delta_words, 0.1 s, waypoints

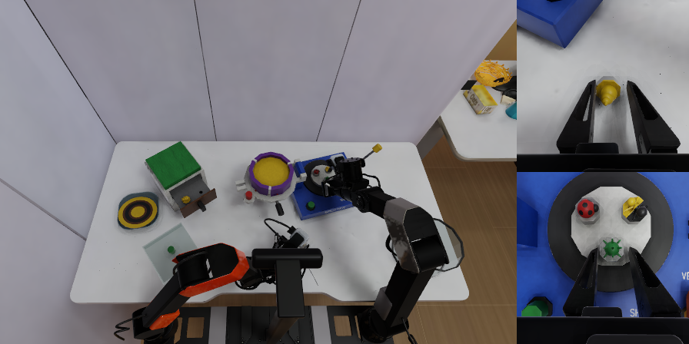R 259 875 510, -18 74 64, 96 0 27, 32. L 160 923 309, 61 53 59, 70 -1 -71, 32. Camera 943, 2 85 53, 100 -2 0

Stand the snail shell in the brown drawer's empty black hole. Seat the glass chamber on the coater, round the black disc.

R right 20 up 40 near 10 tipaway 9 cw 2 tipleft 2 L down 2 tipaway 0 close 32
